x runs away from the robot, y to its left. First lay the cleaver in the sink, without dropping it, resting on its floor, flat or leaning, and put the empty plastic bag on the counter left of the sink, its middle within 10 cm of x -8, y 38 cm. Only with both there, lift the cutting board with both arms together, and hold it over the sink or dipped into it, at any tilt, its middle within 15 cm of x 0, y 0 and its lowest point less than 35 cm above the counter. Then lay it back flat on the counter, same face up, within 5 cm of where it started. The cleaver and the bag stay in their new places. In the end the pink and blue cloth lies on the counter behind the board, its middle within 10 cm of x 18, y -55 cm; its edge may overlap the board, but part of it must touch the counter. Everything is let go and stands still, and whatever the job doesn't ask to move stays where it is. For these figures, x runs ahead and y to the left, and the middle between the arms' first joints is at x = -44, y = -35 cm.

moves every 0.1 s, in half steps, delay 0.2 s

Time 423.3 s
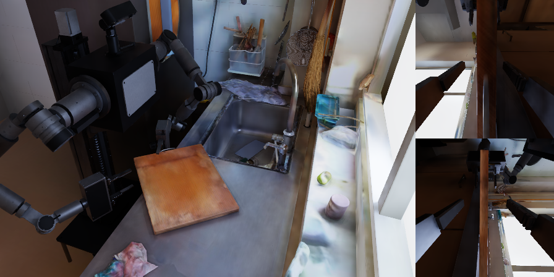C534 R432697478572501569502400500070e318660435 L453697504498500400500600500064e497648558

hold
R511502506e502506500
R535504521500504500500e512520498
R558504540500508498500e520532497
R566502549500508498500e526538496
R557500546500506500500e525536494
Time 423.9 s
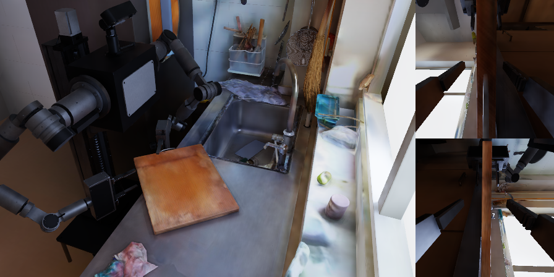C534 R437699481574502567502400501070e319662435 L453697504498500400500600500064e497648558

R537498531e518524495
R514498512e508510499
R504500501
hold
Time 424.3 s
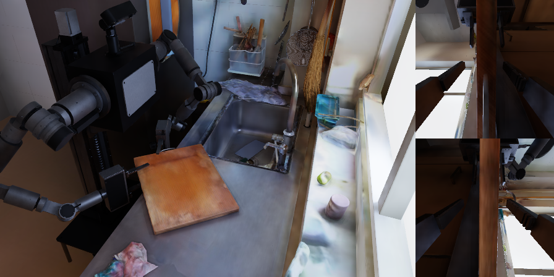C534 R447699488576502565501400501070e323668434 L453697504498500400500600500064e497648558

hold
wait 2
R500500500500502500460 L500500500500500500460
R500500500500502500460 L500500500500500500460
R500500500500500500460 L500500500500500500460
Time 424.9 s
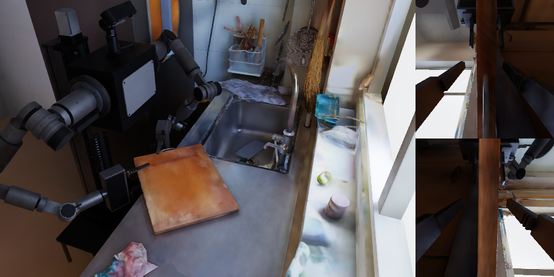C534 R447698489576502565501400501065e324669434 L453697504498500400500600500059e497648558

R500500500500500500460 L500500500500500500460
R500500500500500500466 L500500500500500500473
R500500500500500500479 L500498500500500500483
R500500500500500500483 L500500500500500500483
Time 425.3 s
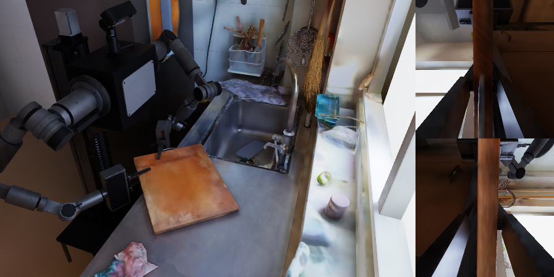C534 R448698489577501564501400501019e324669435 L453698504498500400500600500018e497648558

R500500500500500500483 L500500500500500500483
R500500500500500500483
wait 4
R500488500500500498490 L500490500500500498490
R500476500497500494490 L500478500497500496490
R500472500497500492490 L500472500497500492490
R500478500497500494490 L500476498497500492490
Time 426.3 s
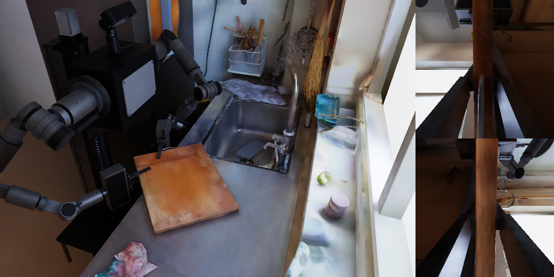C534 R448697489577501564501400500018e324669435 L453697504498501400499600501018e497648557

R501478506495500493490 L503476504497500492490
R503474510495500493490 L505472509497500490490
R504472512497500490490 L506470511496498488490e513492506
R503480508497500492490 L503478508497498490490e513498508
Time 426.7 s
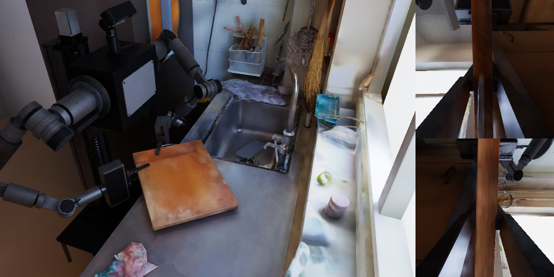C534 R447692490576500565499400501018e322667435 L452693505498500400502600500018e497645556

R506486511497500494490 L508484513497500492490
R507486521497500492490 L509484519497500492490
R508484525497500490490 L509482523497500490490
R507484523495500491490 L509482523495500491490
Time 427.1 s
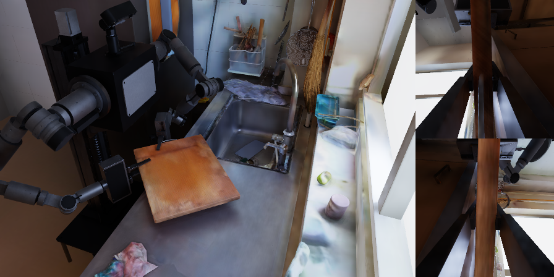C534 R448689492576498565495400503018e323668436 L453689508498499400507600499018e499644557

R507488517495500493490 L509484517495500495490
R507492519497500494490 L509490519497498494490
R509494523497500494490 L509492523497498494490
R510494525497500494490 L510490525497500494490
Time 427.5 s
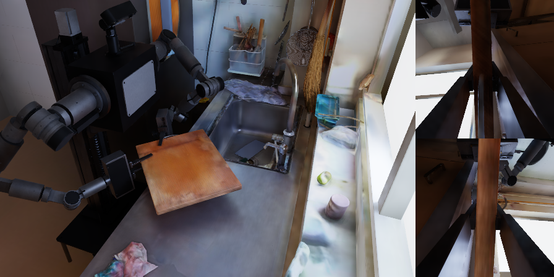C534 R450687497576495565490401505018e324669439 L455687512498498400511599497018e500645558

R510494527497500492490 L512490527497500492490
R510494527497500492490 L512492527497500492490
R510494527497500494490 L510492527497500494490
R507494519 L507492519
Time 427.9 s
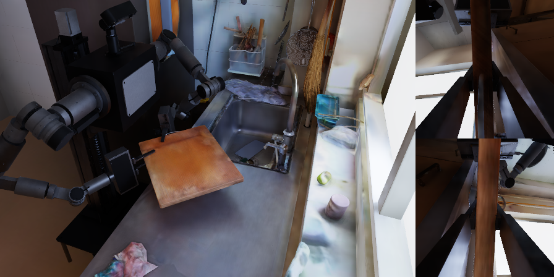C534 R452686502576494565487401506018e325672443 L457686518498497400514599497018e500646560

R507496517 L509494519
R509498523497500496490 L509494523497498496490
R510498527 L510494527
R510498527497500494490 L512496527497500494490
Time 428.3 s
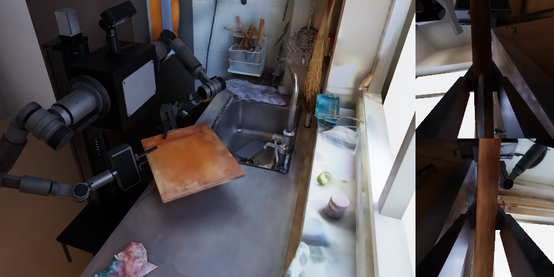C534 R453685507576493565486401506018e327673446 L459685522497497400516599496018e501648561

R510498527 L512496527
R510498527 L510494527e518514526
R510498525 L510494527e521514529
R510498525 L512496527
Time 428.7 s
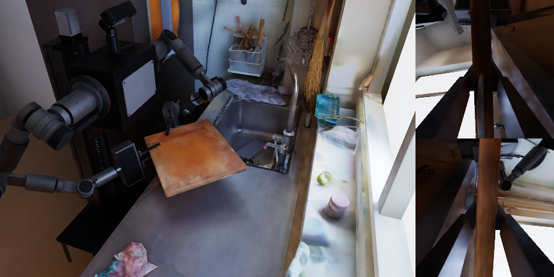C534 R456685512576492565484402507018e329675450 L461685528497496400518598496018e502650564

R510498527 L512496525
R510498527 L512496527497498496490
R510498525 L510496527e517514530
R510498527 L510494527e521510535
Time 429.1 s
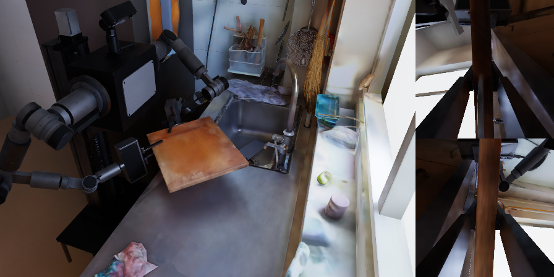C534 R457685518576492565484402507018e331677453 L463685533497496400517598496018e506653569

R510498527 L512494527
R510498525 L512496525
R510498525 L512496527
R512498527497498496490 L512496527e522508537
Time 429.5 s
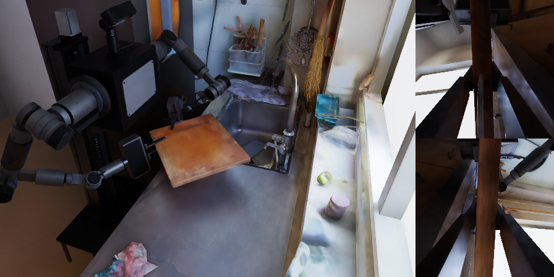C534 R459685523575492565484402507018e333678457 L465685539498496400518598495018e509655575

R510498527 L512496527e525506543
R510498527 L512496527498498500490
R510500527 L510496527
R510500527 L510496527
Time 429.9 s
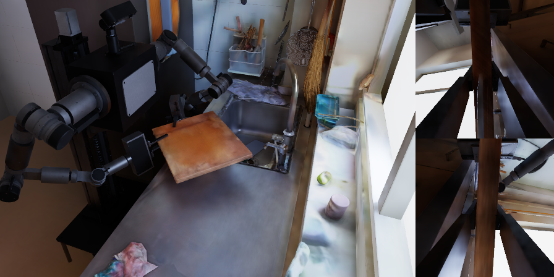C534 R462685529575492566483402507018e336680460 L467685544498496400518598495019e512656581

R510498525 L510494525e520502540
R512498525 L512494525e523500545
R512498527 L512496527498498498490
R510498527498498498490 L512496527
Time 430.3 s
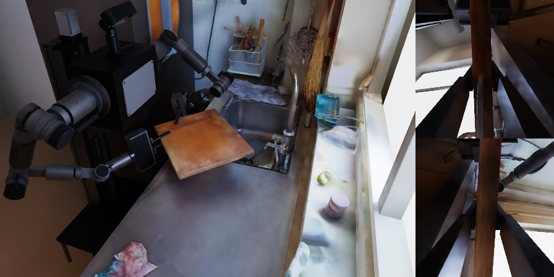C534 R464685534575491566483402507018e338681464 L469685550499495400518598495019e514657586

R510498527 L510496527
R512498527 L510496527498498498490e516500542
R512498527 L510496527e519496548
R510498525 L512496527
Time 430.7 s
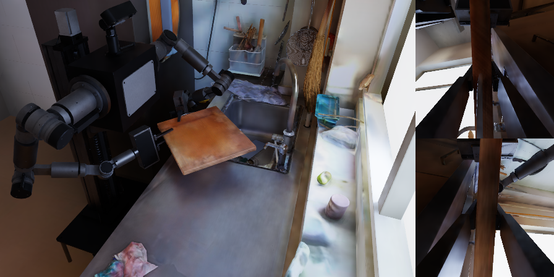C534 R466685540574492566483402507018e341682467 L471685556500495400518598495019e516658592

R510498525498498498490 L512496525
R512498527 L512496527498498498490
R512498527 L510496527e512498541
R512496527 L510496527498496498490e515494544
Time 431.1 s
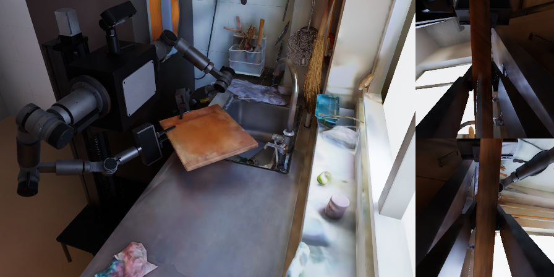C534 R468685545574492567483402507018e344683470 L473685561500495400518598495019e519658599

R512498527498498498490 L512496527
R512498527 L512496527
R510498525 L512496525500498498490
R512498525498498498490 L510496525e509492535
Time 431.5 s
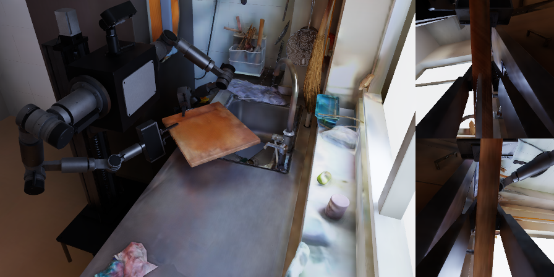C534 R471685551573492568483402507018e348683473 L475685567502494400517598495020e521657607

R512498527 L512496527498498500490e510490541
R512498527498498498490 L512496527
R512496527 L512496527500498502490
R512496527498498500490 L512496527
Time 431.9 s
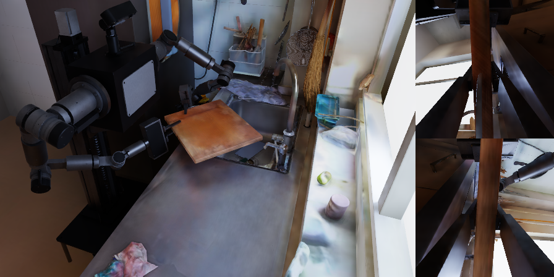C534 R473685556572493569484402506018e351684476 L478685572504494400517598495020e522656613

R514498526 L512496527498498500490
R514498524498498498490 L512496525498496500490e506488540
R512496525500496500490 L512496525e506484544
R512498525 L512496527500498500490
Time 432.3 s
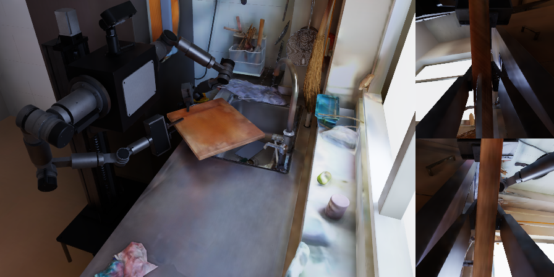C534 R476685561571494570485401506018e355685479 L480685577505495400516599495020e522656617

R514498524498498500490 L512494527498498502490
R514498526 L512496525498496502490
R514498526498498500490 L512496525
R514498524 L512496525500498500490e504482538
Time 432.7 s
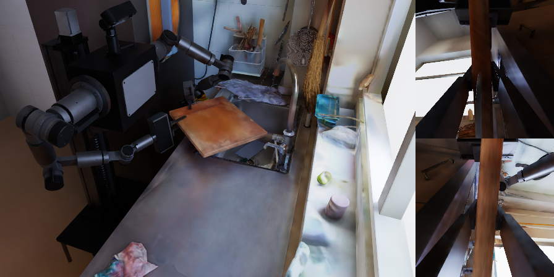C534 R478685567570495571487401505018e360686481 L482685583507495400514599496020e523654624

R513498522500496500490 L511496523e504480540
R508496515 L509496517498498500490
R508496513 L506494513
R508498515 L508494515498498502490
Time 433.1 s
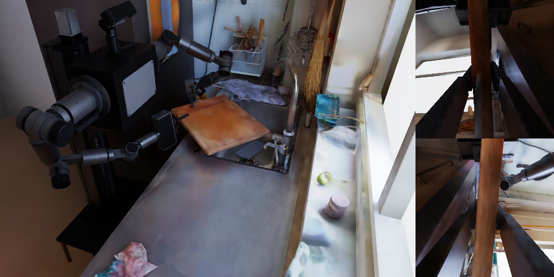C534 R481685571569496572489401504018e364686483 L485686588508496400513599497020e523651630

R510498515498498498490 L510494515
R508498513 L508496515500498500490e502486526
R508498513498498498490 L506496513500496500490e500484528
R508498511 L506496511
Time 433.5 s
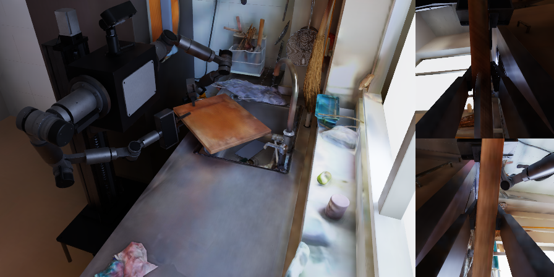C534 R483685574568496573490401504018e367686485 L486685591509496401511599497021e523651632

R507498509498498500490 L507494509
R505498509 L507494509498498500490
R505500509 L505496507
R503498508 L505496507
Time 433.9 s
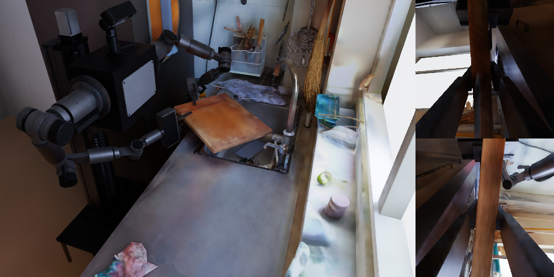C534 R484685576567497574492400504019e369686486 L487685593511497401510599498021e523649636

R503498506 L505494507e501486518
R503498508 L503494506e501486520
R503498506 L503496506
R503498506498498498490 L505496505
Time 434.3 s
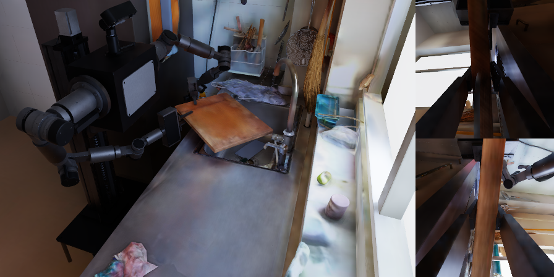C534 R485685578567497574492400504019e370686487 L488686594512497401509600498021e523648638

R503498506e502492512 L503494504500498500490
R503500504e498490514 L503494504
R503498504 L503496506
R503498506 L503496506
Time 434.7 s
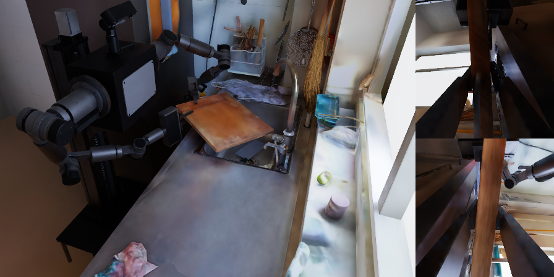C534 R486685579566498575492400504019e371685488 L488685595512497401509600498021e523647640

R503500506498498498490 L505494503
R503498504 L505494503
R503498504 L503494504e498492514
R501500506 L503494504e498492514
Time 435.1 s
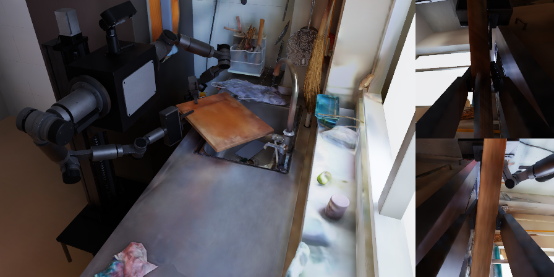C534 R486686580566498575493400504019e372685489 L489686596512497401508600498021e523646640

R503498506 L503496506498498500490
R503498504500500498490 L503496504
L502494502
L502494500
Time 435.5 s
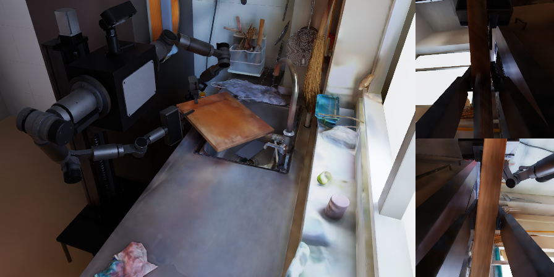C534 R487686581566498575493400504019e372685489 L489686597513497401508600499021e523645642

L502494500
L500494500
L500496500
hold
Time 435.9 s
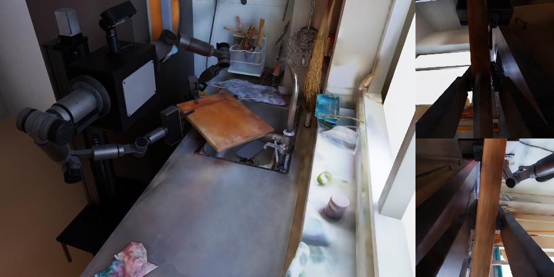C534 R487686581566498575493400503019e373685489 L489685597513497401508600498021e523645642

hold
L502496500
L502496500
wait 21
R489500496500504500490 L491500495500504498490
R478500491500508498490 L480500491500508498490
R474500490500510498490 L478500489500510498490
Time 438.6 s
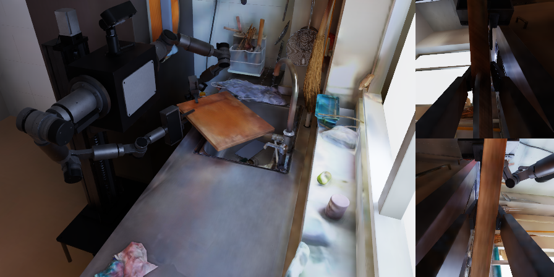C534 R487685581566497575492400504019e372684490 L489685597513497401509600498021e523646642

R474502490500510500490 L478502489500510498490
R479500493500506500490 L482502490500508498490
R480500491500506500490 L484500488500506498490
R478500487500508498490 L482500487500508498490
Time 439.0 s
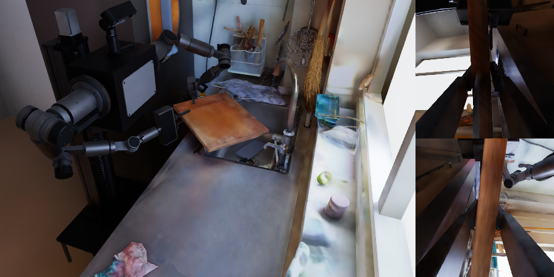C534 R482685579571497570490401505019e364680491 L485685595506496400510599496021e523646639

R476502485500508498490 L480502485500510498490
R474502486500508500490 L479502483500508498490
R485500492e480490499 L486500490e502508484
R496498499e498512488 L496502499e501506490
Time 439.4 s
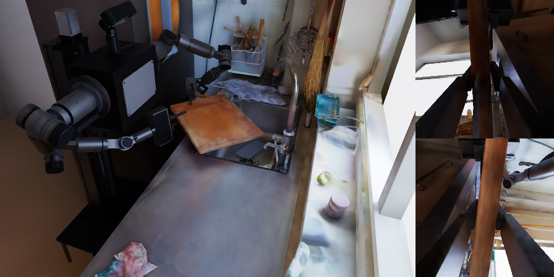C534 R477685576575496567489401507019e357676493 L481685592500495400511599495022e524647637

Re506518485 Le500500498
Re506516485 Le500498500
R489500496502502500490 L491500493499504496490
R489500496e488492502 L491500493e502500490
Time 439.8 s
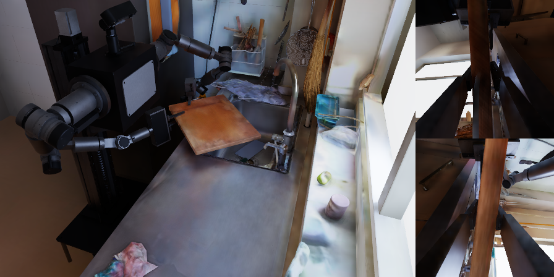C534 R476685575576497565489401507019e355675492 L480685591499495400510599495022e524648635

R496500499e499506492 L495502497e501500496
Re504514485 Le500500498
Re506516485 Le500498498
Re506516485 Le500498500
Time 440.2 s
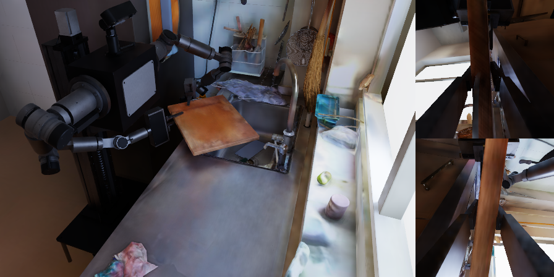C534 R474685575576496565489401507019e354676491 L479685590497495400511599495022e524648634

Re506514485 Le500498500
Re506516485 Le502498498
R489502496500504498490 L493500493500504498490
R489502494 L491500493
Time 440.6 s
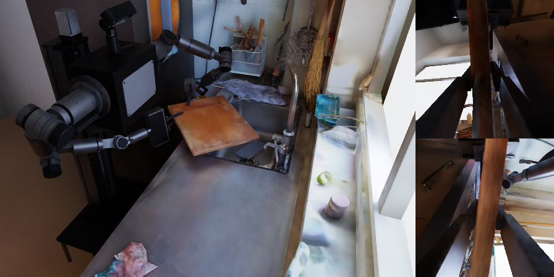C534 R474685575576496565489401507019e354678489 L479685590497495400511599495022e524648634

R488500488 L490500487
R485500480500504498490 L489500479500502498490
R485500478 L486500476500504498490
R485500478500504498490 L486500476500506498490
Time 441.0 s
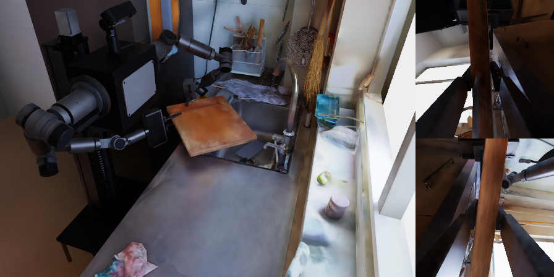C534 R472685572578495563488401508019e351676489 L477685588495495400513599494022e524648632

R483500478500504498490 L486500476
R482500476498504498490 L484500476500504498490e500508472
R490500485 L490500487e499508478
R492500487500502498490 L492500485
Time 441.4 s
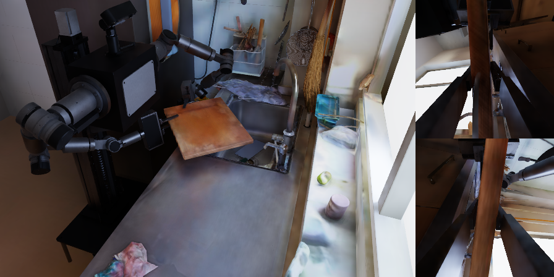C534 R469685568579494561486401508019e346673489 L474685583492494400514599493022e525648628

R489500479 L491500477500502498490
R488498473500502498490 L490502473
R488498473499504496490 L490500473500502498490
R488500475 L488500473
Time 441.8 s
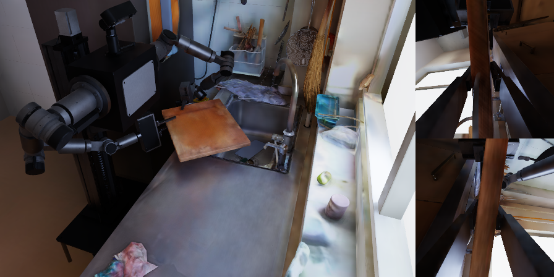C534 R466685564580494560485402509019e343672487 L472685579490494401515599493022e525649624

R488498475e486508476 L488500473500502498490
R490498473500502498490 L488502475
R494500485 L494500485
R494500485 L493500483500502500490e498506476
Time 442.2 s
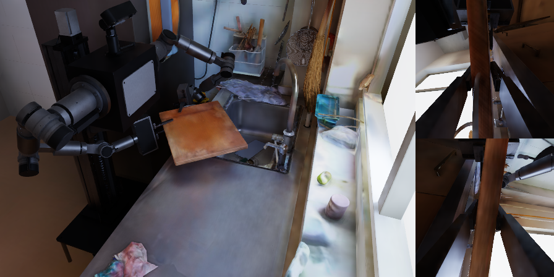C534 R464685558581493558484402510019e340671484 L470685573489494401517598492022e525649620

R491498477 L491500477e498506470
R490498473500502498490 L488500473
R490498473 L490502473500502500490
R490498473 L490502473
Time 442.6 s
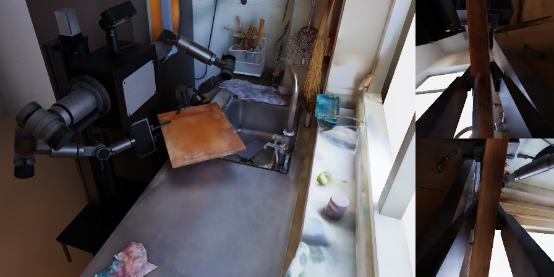C534 R462685554581492558483402510019e337671481 L468685569488494401518598492022e525650616

R490498475500502500490 L488500473500502500490
R490496475 L488500473
R493498483 L494500485
R495498482500502500490 L494500485
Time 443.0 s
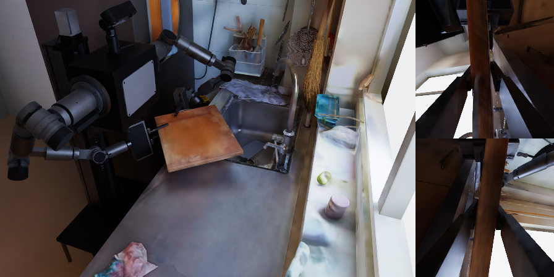C534 R460685548582492557483402511019e334670478 L466685564487494401518598491022e525650612

R493498477 L493502477
R492498473 L492502473500502500490
R494498473 L490500473e496500470
R494496473502502498490 L490500473e496500470
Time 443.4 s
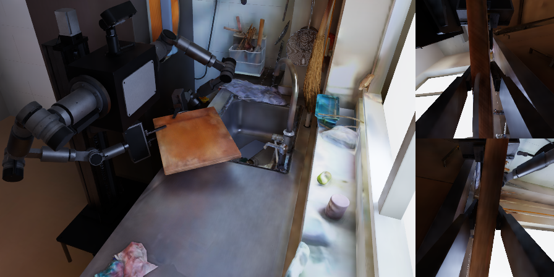C534 R458685544582492556483402511019e332670475 L465685559487494401517598491022e524650609

R492496473 L490502473
R495498477 L493502477
R496498476 L493500477
R496496472 L494500475
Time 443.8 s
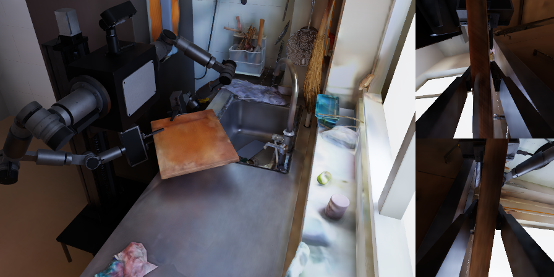C534 R456685539582492556483402511019e329669471 L463685554486494401518598491022e524651604

R496496470 L494500473
R498498470502498500490 L494500473502498500490
R498498470e498516460 L494500473
R496498472 L494502473
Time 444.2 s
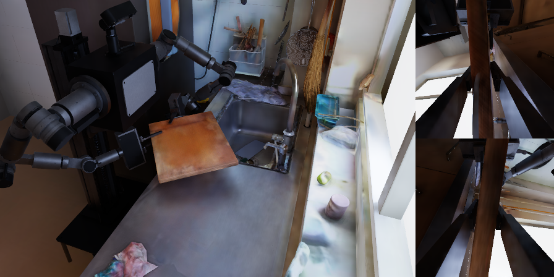C534 R455685533582492556483402511019e328669466 L461685548486494401518598491022e523650600

R498496472 L494502473
R499496480 L497502482
R499496480502498500490 L497500482500498500490
R500498474 L496500476
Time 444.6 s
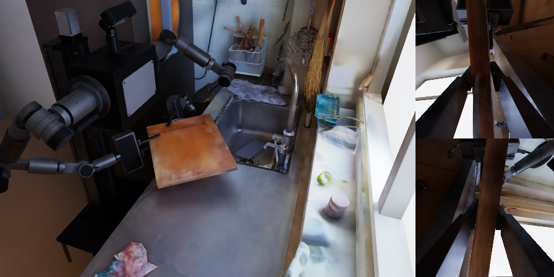C534 R453685528582492557483402511019e326670461 L460685543487494401518598492022e523650597

R500498472 L496502472500496500490
R500496472502498502490 L496502472
R500496470 L496502472
R500496470502498500490 L496500472500498500490
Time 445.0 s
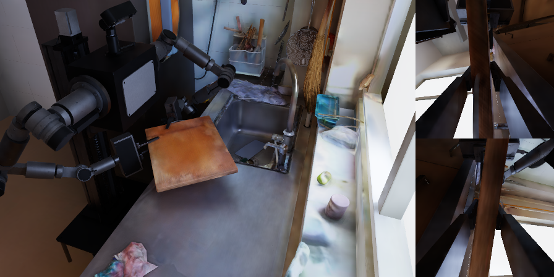C534 R453685523581492558483402510019e326671455 L460685538489494401518598492022e522651595

R500498470 L494500473
R501498480 L497500482
R501496480502498502490 L497500482502498502490
R500496474 L496502476
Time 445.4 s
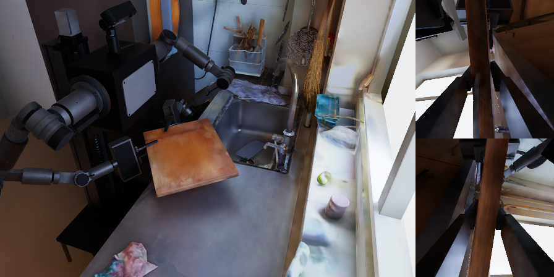C534 R452685517580492559483402510019e326672449 L459685532490494401519598492022e521651592

R500496470502498502490 L494502473500496502490
R500496470 L494500473
R502496469502498502490 L496500472500498502490
R502498469 L496502472500498502490
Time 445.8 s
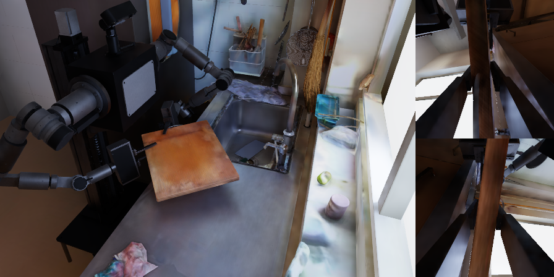C534 R451685512579493561484402509019e326672443 L458685527492495400517598493022e520651590

R502498469504498501490 L494502473502498502490
R501496480 L495500482
R501498478 L495502481500498502490
R500500472503500504490 L496504474501498504490
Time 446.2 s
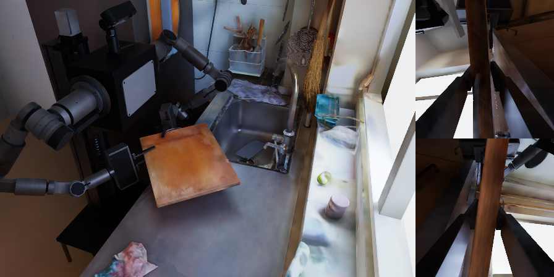C534 R451686507578493562484402508019e326672436 L457685522494495400517598494022e519651587

R500500470503500506490 L494506473503498506490
R500500470503500504490 L494506475503498506490
R500500470503500504490 L494506475
R500500470503498504490 L494504473501498504490
